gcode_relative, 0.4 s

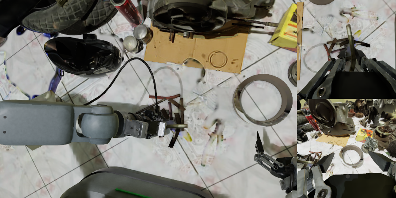R 299 -343 224, 79 21 -58, 26 -97 0, 101. L 249 -29 71, 0 -44 -90, -100 0 0, 26. Camera 334 -150 864, 0 24 -97, 14 -96 -24

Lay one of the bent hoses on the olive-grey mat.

T1 G91 G1 X0.0 Y2.6 Z-1.7 A0.0 B0.5 C0.0 S101.4
T2 G91 G1 X-0.6 Y5.5 Z0.8 A0.0 B-0.1 C0.4 S0.0
